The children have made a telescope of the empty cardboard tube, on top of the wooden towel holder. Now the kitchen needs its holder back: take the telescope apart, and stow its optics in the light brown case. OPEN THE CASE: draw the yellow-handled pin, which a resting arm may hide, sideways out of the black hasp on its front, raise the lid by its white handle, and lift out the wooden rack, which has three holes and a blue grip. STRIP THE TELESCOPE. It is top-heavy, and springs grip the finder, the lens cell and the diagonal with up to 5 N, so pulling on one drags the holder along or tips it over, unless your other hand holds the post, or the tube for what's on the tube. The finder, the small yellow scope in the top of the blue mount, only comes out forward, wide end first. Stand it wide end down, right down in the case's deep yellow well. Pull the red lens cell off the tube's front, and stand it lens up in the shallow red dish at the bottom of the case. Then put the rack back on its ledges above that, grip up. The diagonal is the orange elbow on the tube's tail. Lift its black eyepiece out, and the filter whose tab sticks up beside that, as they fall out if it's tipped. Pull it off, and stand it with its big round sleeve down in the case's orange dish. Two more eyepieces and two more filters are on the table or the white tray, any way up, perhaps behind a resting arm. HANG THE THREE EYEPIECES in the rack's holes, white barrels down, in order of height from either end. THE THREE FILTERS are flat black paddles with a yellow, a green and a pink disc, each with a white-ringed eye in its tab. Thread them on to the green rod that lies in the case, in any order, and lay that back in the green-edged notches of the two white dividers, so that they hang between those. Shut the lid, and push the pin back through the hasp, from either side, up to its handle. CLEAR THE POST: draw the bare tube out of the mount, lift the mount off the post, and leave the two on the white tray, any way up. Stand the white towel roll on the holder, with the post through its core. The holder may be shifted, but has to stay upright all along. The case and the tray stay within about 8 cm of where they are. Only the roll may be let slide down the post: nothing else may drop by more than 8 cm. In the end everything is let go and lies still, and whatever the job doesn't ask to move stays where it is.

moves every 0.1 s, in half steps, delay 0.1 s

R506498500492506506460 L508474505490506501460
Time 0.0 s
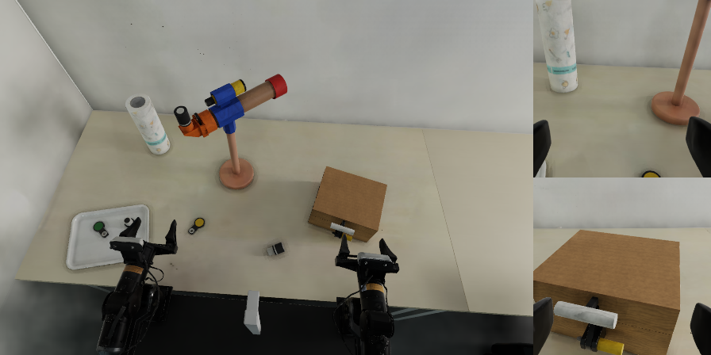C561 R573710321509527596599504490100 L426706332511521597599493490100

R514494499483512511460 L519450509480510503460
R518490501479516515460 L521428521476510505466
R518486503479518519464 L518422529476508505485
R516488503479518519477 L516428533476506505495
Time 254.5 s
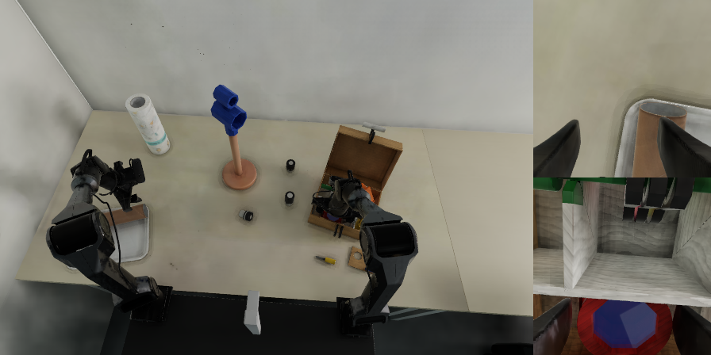C561 R562746354501600505595500468073 L398729367514597521534515407057

R500452496 L551472547519490487500
R500446494 L557468549519490485500
R500436494 L567460554523490483500
R500450496 L551470543519492487500
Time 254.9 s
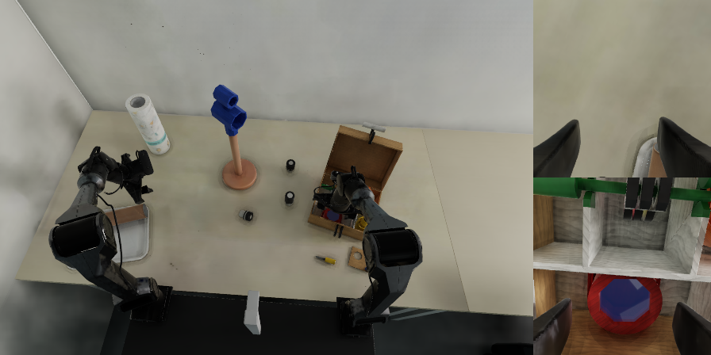C561 R562738354502600505595500468073 L407724374520593530539521410057

R502452492498496500500 L553468541517492485500
R503448488498492498500 L559462540519490483500
R505438486498490498500 L571456546521488481500
R505452490498492500500 L552464537517490485500
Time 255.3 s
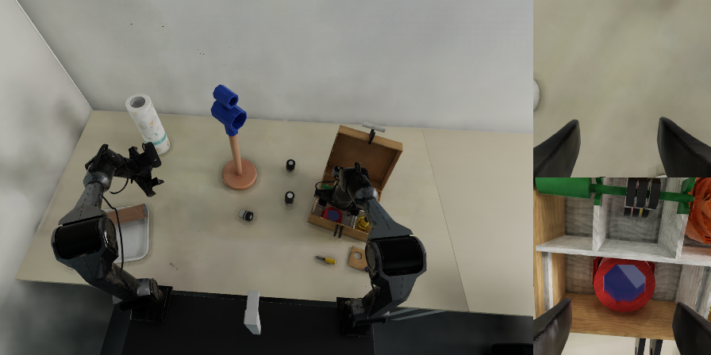C561 R562730353502600505595500469073 L416719379526588539545525414057

R507470484498484500460 L554464533515490483500
R510482475498476498460 L558458534515490481500
R512486471498470498466 L570450538519490477500
R510492473496478498485 L554460531515492481500
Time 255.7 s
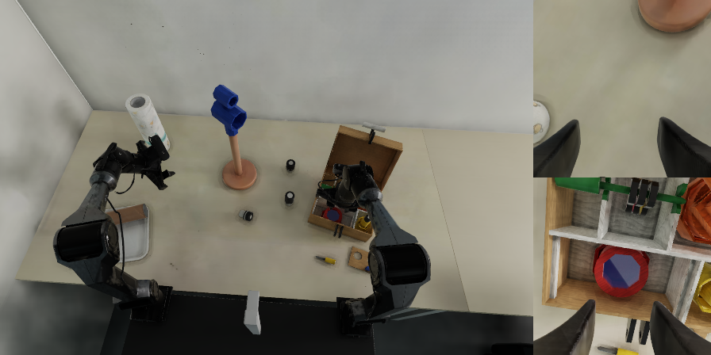C561 R562725351501600506598500478034 L425714383532583546550526418057

R512496471496478498495 L554458527515490481500
R512496467496474498500 L560452526513490477500
R514496465498470498500 L570444528514490473500
R510498473498476498500 L552456523513492479500
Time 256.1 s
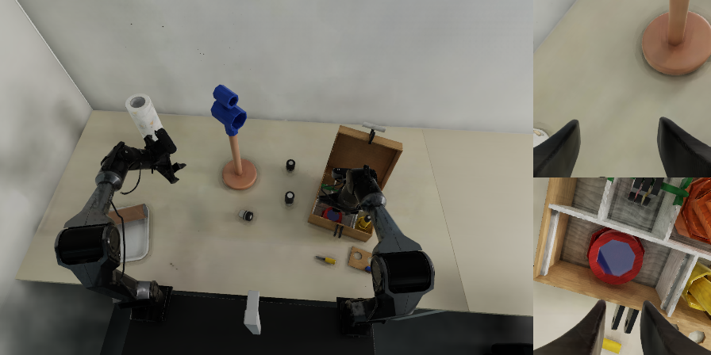C561 R564724348501600505600499492025 L435708387539576552556525421057

R508498473498476498500 L551454519511490479500
R510498469498474498500 L557450519510490475500
R512498465498470498500 L569442518512490471500
R510500473498478498500 L551454515511492477500
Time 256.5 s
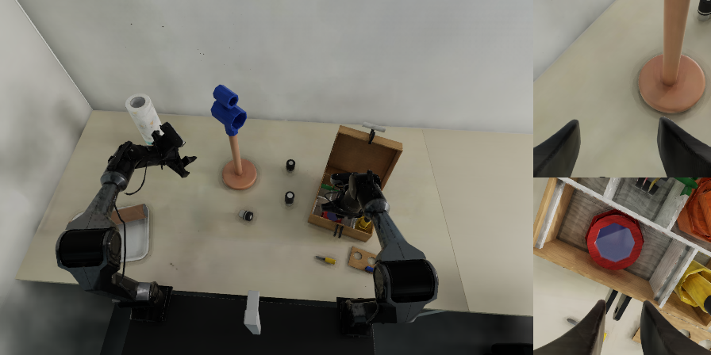C561 R565724344501600505600498507025 L444701389546568557561522424057

R508500473496476498500 L551450513509490477500
R508500471496472498500 L557444511508490473500
R510500467498468498500 L567436508508490467500
R508500473498478500500 L549452507507492476500
